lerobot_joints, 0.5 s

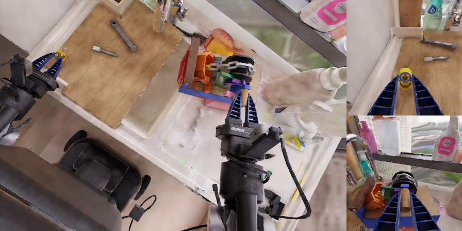R joints 0 -56 -18 -142 -52 47 -72, 456 -225 300, 90 39 -21, 39 -92 -2, 17. L joints 52 18 -6 -143 -27 17 49, 284 301 70, 93 12 -33, 14 -99 2, 24. Camera 249 -71 743, 15 -8 -98, 56 -81 15
{"right_j1.pos": -0.5, "right_j2.pos": -55.5, "right_j3.pos": -18.2, "right_j4.pos": -141.5, "right_j5.pos": -52.2, "right_j6.pos": 46.5, "right_j7.pos": -72.0, "right_grip.pos": 17, "left_j1.pos": 51.7, "left_j2.pos": 17.8, "left_j3.pos": -6.5, "left_j4.pos": -143.1, "left_j5.pos": -26.9, "left_j6.pos": 17.0, "left_j7.pos": 48.8, "left_grip.pos": 23}

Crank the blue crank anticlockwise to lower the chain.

{"right_j1.pos": -1.8, "right_j2.pos": -50.9, "right_j3.pos": -12.3, "right_j4.pos": -146.9, "right_j5.pos": -43.1, "right_j6.pos": 50.5, "right_j7.pos": -68.1, "right_grip.pos": 0, "left_j1.pos": 51.7, "left_j2.pos": 18.6, "left_j3.pos": -6.8, "left_j4.pos": -143.1, "left_j5.pos": -28.6, "left_j6.pos": 17.4, "left_j7.pos": 47.1, "left_grip.pos": 0}
